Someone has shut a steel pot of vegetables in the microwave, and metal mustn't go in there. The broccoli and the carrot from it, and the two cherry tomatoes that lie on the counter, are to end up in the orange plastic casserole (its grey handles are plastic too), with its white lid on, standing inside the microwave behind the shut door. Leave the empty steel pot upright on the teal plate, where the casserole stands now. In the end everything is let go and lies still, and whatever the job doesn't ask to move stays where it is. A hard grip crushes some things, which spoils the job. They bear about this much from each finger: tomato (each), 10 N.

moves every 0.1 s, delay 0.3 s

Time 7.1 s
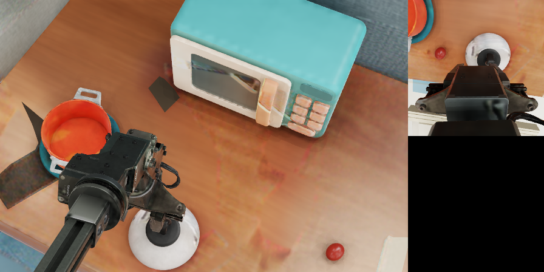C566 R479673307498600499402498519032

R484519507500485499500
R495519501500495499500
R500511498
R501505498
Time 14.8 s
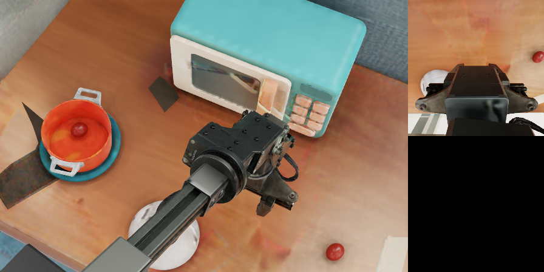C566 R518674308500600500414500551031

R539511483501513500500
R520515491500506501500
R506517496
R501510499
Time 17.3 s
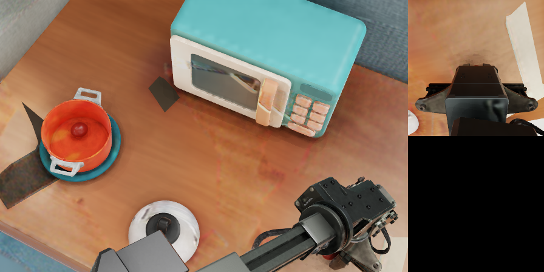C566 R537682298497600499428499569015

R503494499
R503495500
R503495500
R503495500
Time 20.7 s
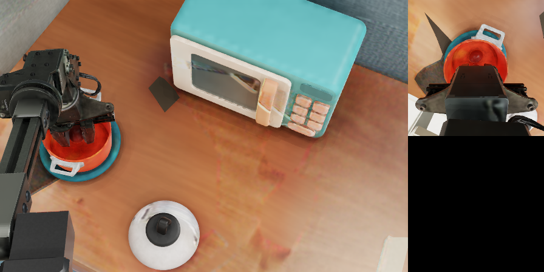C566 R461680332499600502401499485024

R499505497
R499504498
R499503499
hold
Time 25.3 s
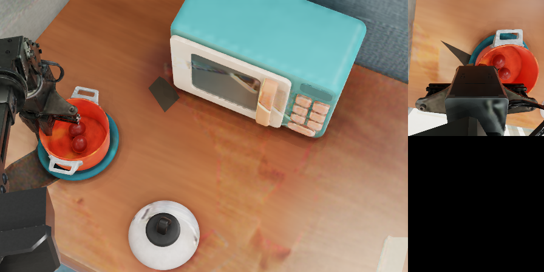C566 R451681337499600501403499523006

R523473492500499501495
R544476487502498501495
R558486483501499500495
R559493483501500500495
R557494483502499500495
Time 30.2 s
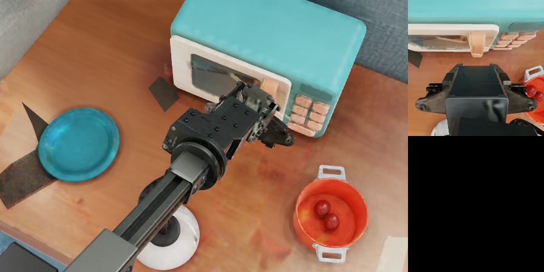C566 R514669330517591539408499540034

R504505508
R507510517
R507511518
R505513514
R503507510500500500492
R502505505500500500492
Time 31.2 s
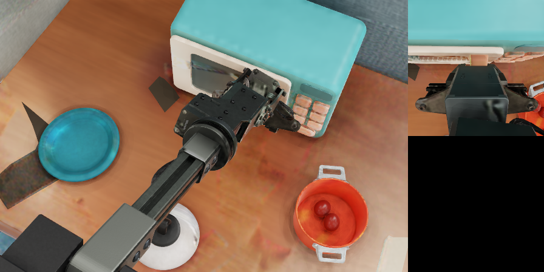C566 R517673336517590540408500540020

R500501502500500501494
R500502502499500501494
R500502501500500500504
hold
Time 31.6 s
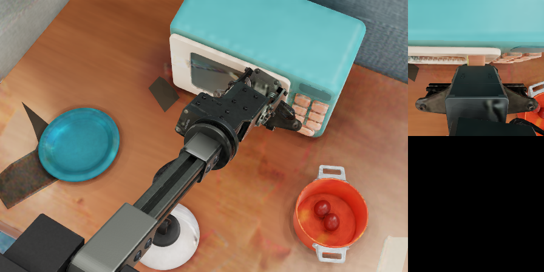C566 R517673336517590540408500540017

hold
R496501495500504500500
R493500490499508500500
R489500483500515501500
R484500478500520501500
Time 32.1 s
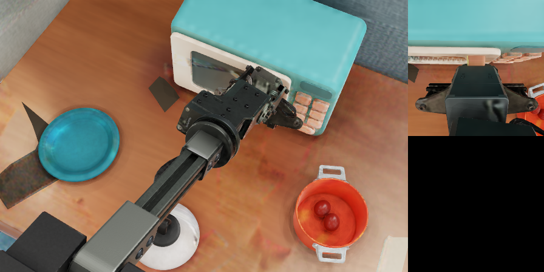C566 R517673336519590539410500544017

R479500475499524501500
R477500474499527501500
R474500478499526501500
R471501480499526501500
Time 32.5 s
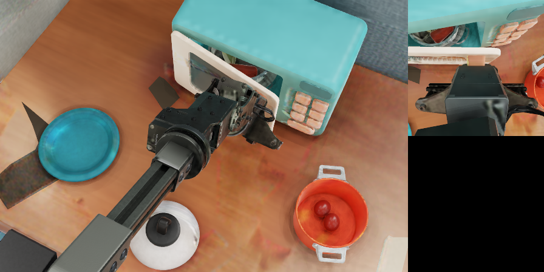C566 R510673329530590532428500570017

R470501484499526501500
R469501487498526501500
R470502493498524501500
R472502499499522500500
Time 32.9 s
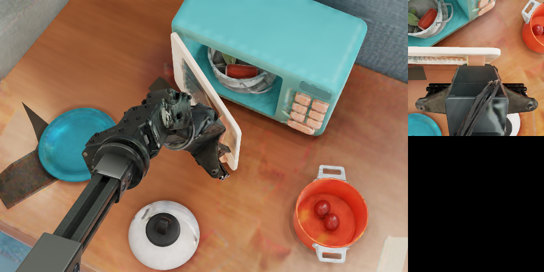C566 R500673324539590520456499590017

R477501502499518500500
R480502503499515501500
R486502502499510501500
R490502502500506501500
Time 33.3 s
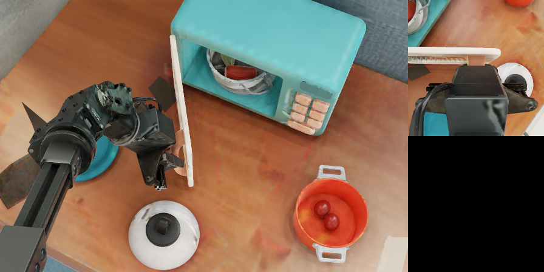C566 R489673323543590505490500599017

R495501501500503501500
R496501500
R498502499499501501515
R498501499499501501515
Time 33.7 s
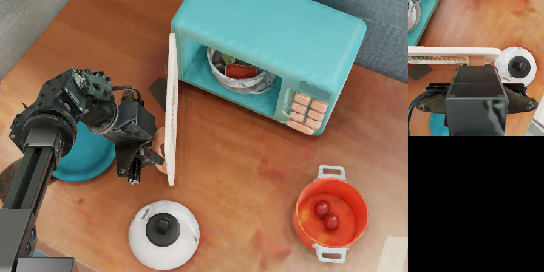C566 R485673324544590500501500600017

R498500500500500501510
hold
hold
hold
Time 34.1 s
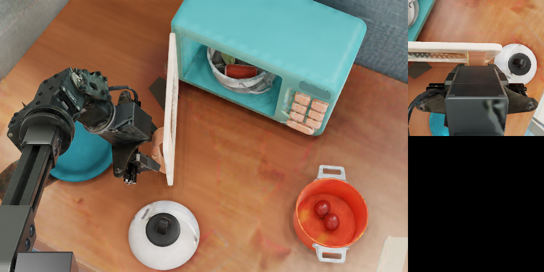C566 R484674324543590499501501600031

R490492499
R480485499501499500500
R484486491502481500500
R493488482503464501500
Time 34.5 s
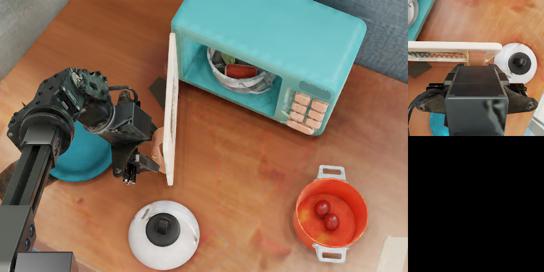C566 R483673324542591498501502600031

R503489475505461499500
R509490475507463497500
R512491476508464493500
R511492477510465491500
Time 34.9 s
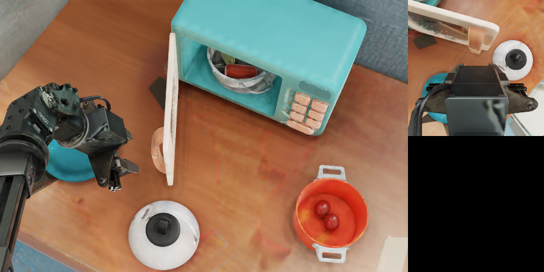C566 R477668319537591519461497592031

R513493482510466487500
R518495485510468483500
R523499492508470478500
R527502496506474476500
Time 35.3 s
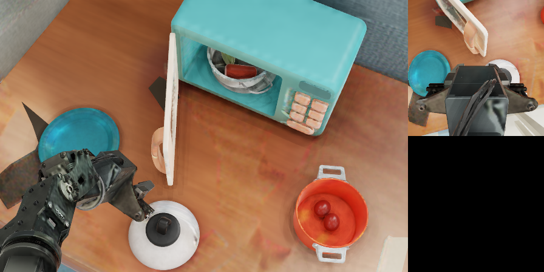C566 R481665311528583549418495556031

R528507502502474474500
R531511505501475473500
R531512509500476471500
R531511511501479472500
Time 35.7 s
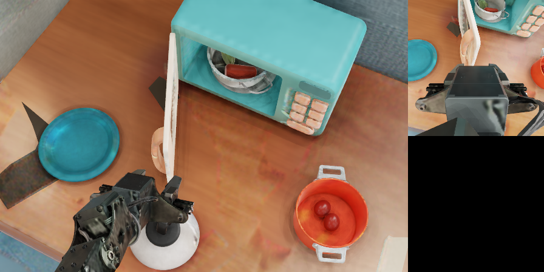C566 R492664312527564572405530509031

R527509515503479472492
R526509517504478470492
R523510517505481470500
R523510517506483469500
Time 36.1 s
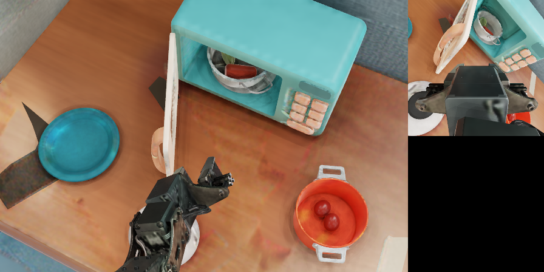C566 R501667316525552581426564481028

R520511522508484469500
R520512526509484468500
R514516533506489478500
R511518538504493487500
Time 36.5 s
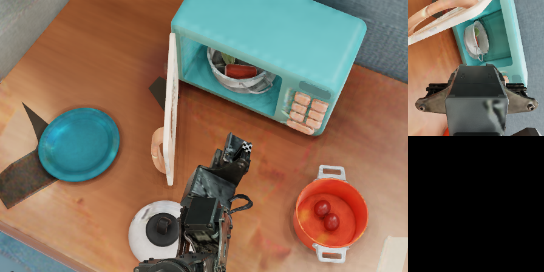C566 R510670324520532593473593474024

R505515530502496494500
R500511522
R499506511
R498504503
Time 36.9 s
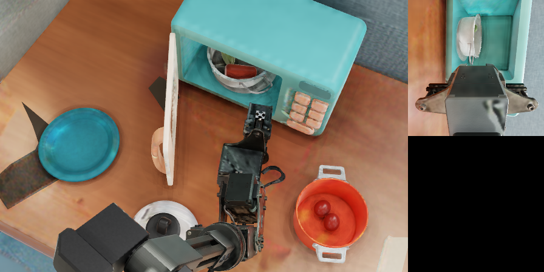C566 R517676337516521596498598479024

R499503500
R499503500
R499503500
R500502500
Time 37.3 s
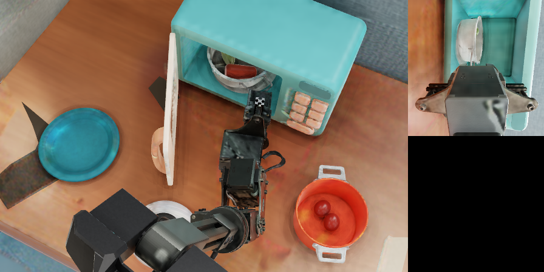C566 R517676340516521597498598480024

R499503500
hold
hold
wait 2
R501501507499501501500
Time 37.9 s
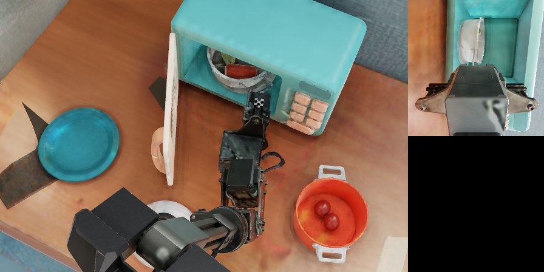C566 R517677340516522596498598479024

R502503515499501502500
R500504517
R500503514
R500502508
R500501504
R500501501500500501484
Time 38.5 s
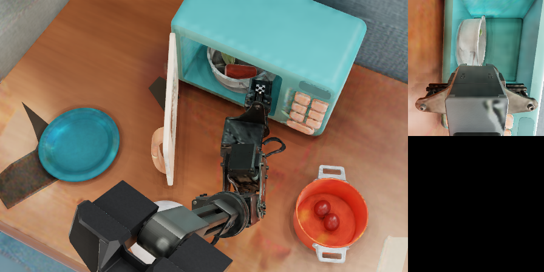C566 R518678346516522596499597478024

R500500501500500501484
R500499501501500501493
hold
hold
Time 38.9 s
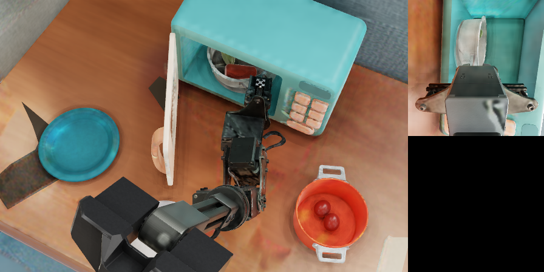C566 R518678347516523596499597477008

hold
hold
R501497499509500499492
R503493499518500497492
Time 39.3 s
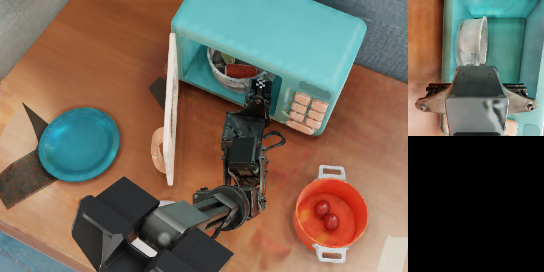C566 R518679347516523596498597477007

R501495492510500497500
R499493487
R499492476
R500492466
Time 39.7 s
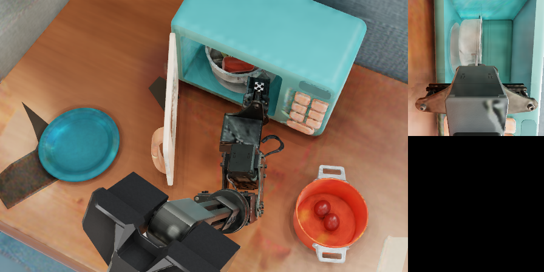C566 R517678347515509598499600492002

R500493458500503498498
R500493455500506499498
R500492453501509499498
R501491451501512499498
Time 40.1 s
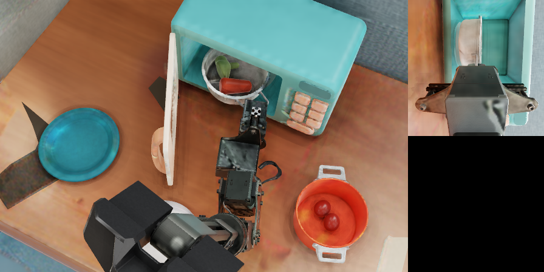C566 R516677335518509598498600491002

R504490451498520500498
R507488454497526501498
R504488465496526502498
R502489474494525502498
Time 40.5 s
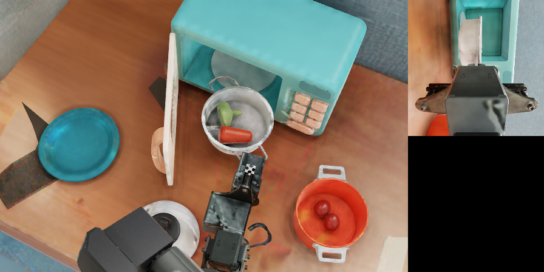C566 R516675316536511593496599490002

R498490485496517501498
R498491491498511501498
R498495495498505500498
R498496498
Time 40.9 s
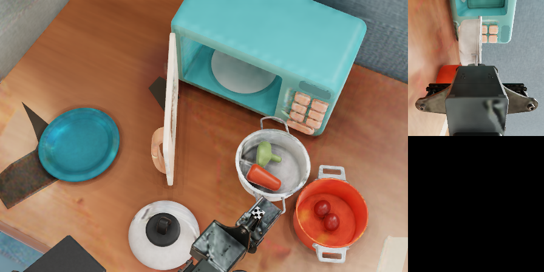C566 R518671304566519572487598486002

R499498498
R499498499
R499498498
R499498498
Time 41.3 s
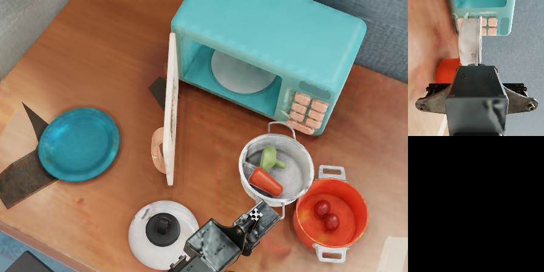C566 R517670304569520569486598485002

hold
hold
hold
hold
hold
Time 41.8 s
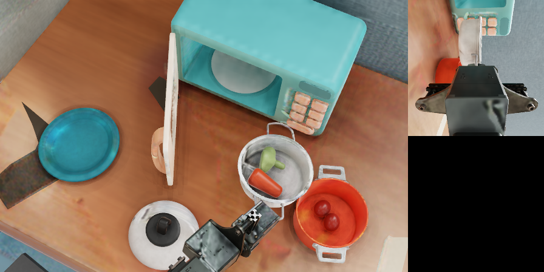C566 R517670303569520569487598485002

hold
R503501501507501507498
R506502503514503514498
R507502504518504518498
R507502504520505520498
R507502504520505520498
R507503504520504520498
R507503504521504520498
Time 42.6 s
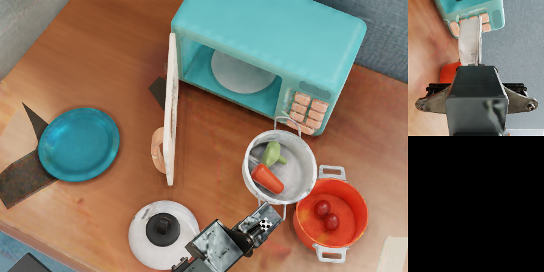C566 R519670304569519569460591515002

R506505503520505520498
R506506502520505521498
R506505502520504521498
R506505501520504520498
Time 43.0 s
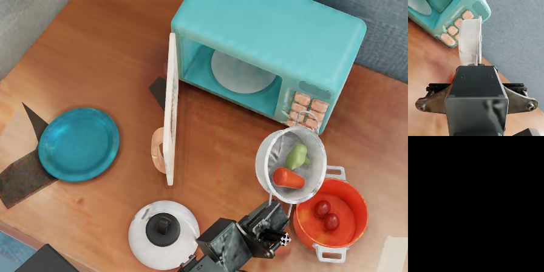C566 R520671304569519570441570540002

R506505500520505520498
R506506500520505520498
R506504501520504520498
R506504500520504520498
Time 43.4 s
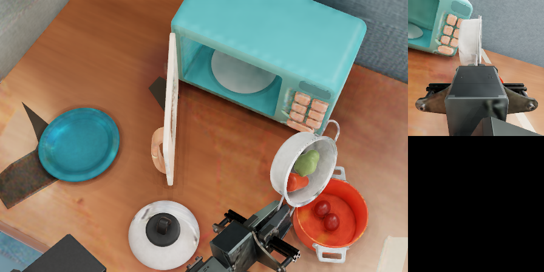C566 R522673304570518569429533562002

R505504500520505520498
R505503500520504520498
R505502500520504520498
R505499499520505520498
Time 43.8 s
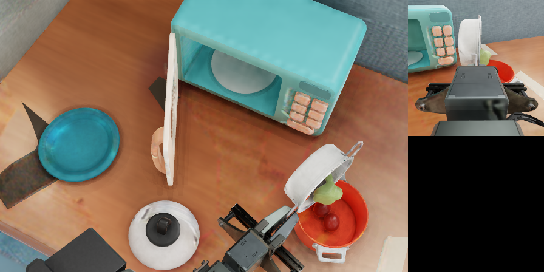C566 R523674304570518569431491572002

R504497499520504520498
R504498500516503516498
R504499500513503513498
R503499501507501507498
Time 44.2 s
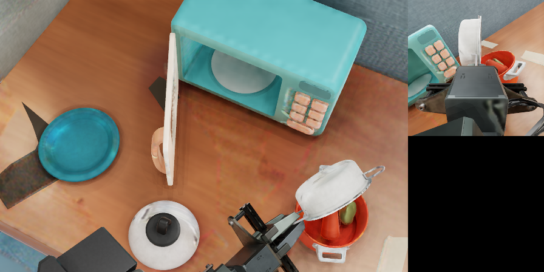C566 R524674303570517569446450567002

R502499501
R502498501
R502498502
R502499502
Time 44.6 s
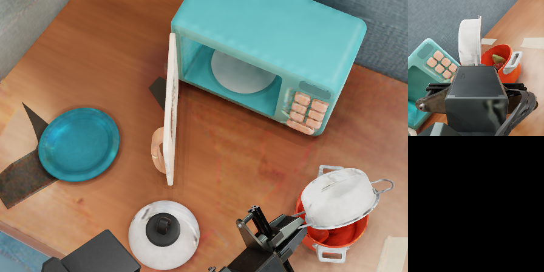C566 R525674302570517569454437563002

R502499501
hold
hold
hold
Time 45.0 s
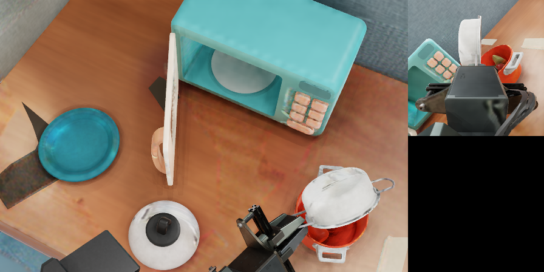C566 R525673302570517569454437563002

hold
hold
hold
R498493499497498493498
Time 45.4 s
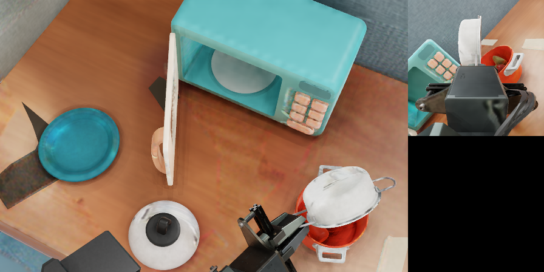C566 R525673303570516570453438562002

R496486497493496487498
R490476496487492477498
R485468497484489469498
R474470502485488466498
R466475507485488465498
R459480510484487466498
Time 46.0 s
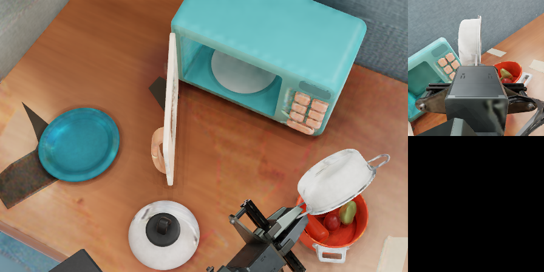C566 R522663303564506576427473563002

R456481511484487466498
R457484511484487466498
R457484510485487467498
R457485511485488467498
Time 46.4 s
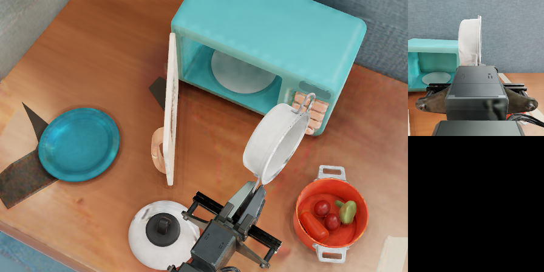C566 R509655307551499586417523550002

R457485512485487466498
R457489513485486467498
R458492513486487467498
R457501515485487467498
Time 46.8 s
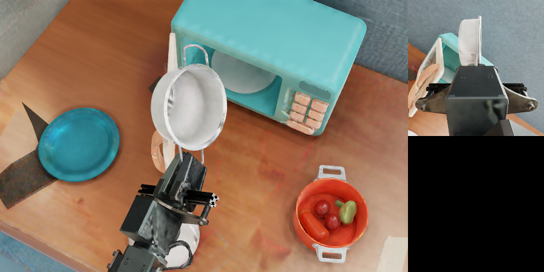C566 R492650312533503594435573521002

R456509517484486468498
R459522516484486471498
R462532515485488472498
R475546508489492482498
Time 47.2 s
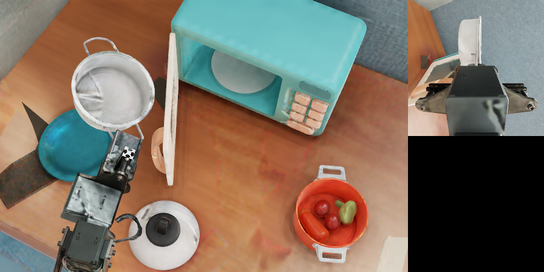C566 R477650318520513597479597491002

R485551503494495491498
R493552500495498496498
R496548500496499500498
R498536499497499500498
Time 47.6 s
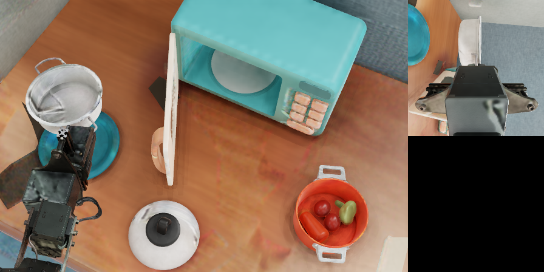C566 R467663323514521597509597477002

R499524498
R499512499
R499506499
R499502500500500500540
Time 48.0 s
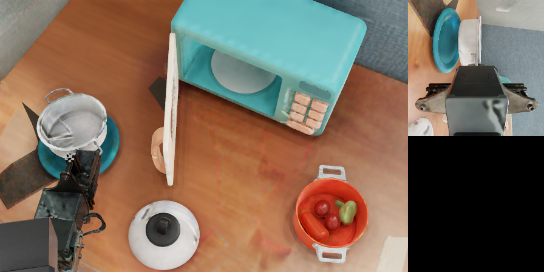C566 R466678323513525596509596474002

R499502500500500500540
R500502499500500500534
R500502499500500500515
R499502499500500499505
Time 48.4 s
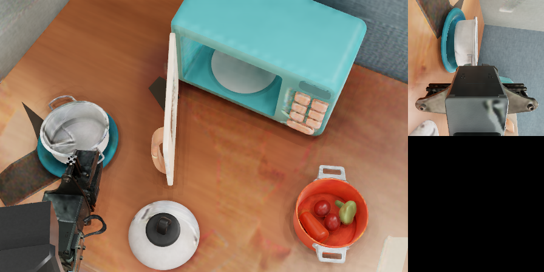C566 R466678323513525596509596474032

R499503498
R500502499
hold
hold
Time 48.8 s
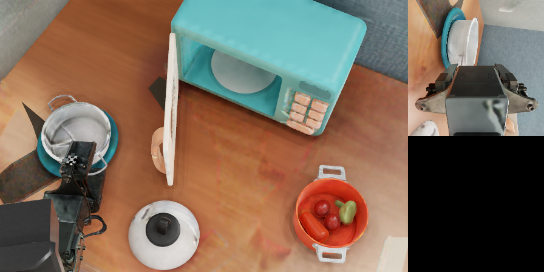C566 R466679323513524596509596474047

hold
R499497487499500501500
R500494475499501502500
R505495476494506515500
R510496483490509526500
R513495489491512529492
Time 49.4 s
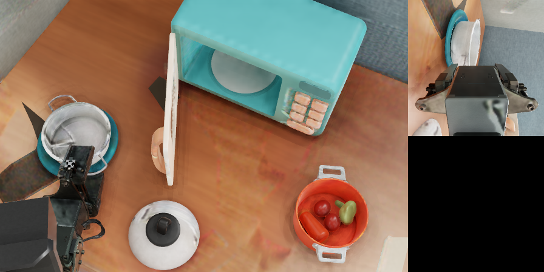C566 R466679319513526596508596473047

R515495492491514529492
R514494495491514528495
R516492497492516527500
R516493497492518525500
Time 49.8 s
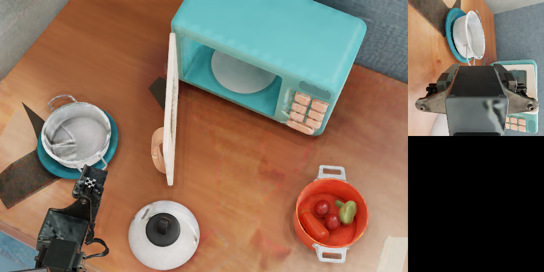C566 R469678314513545588464585462040

R516492497491519525500
R515493496490520524500
R516493496489520521500
R515494496487522521493
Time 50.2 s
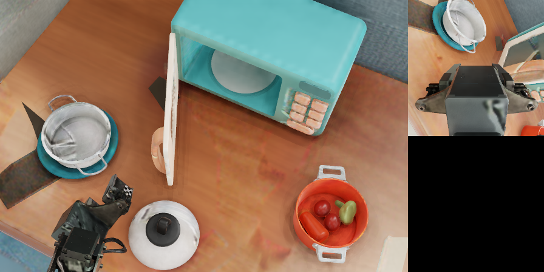C566 R473678310512564576424555465040

R517494496486522519493
R515496495484524518500
R515497495482523515500
R514497495480522513500
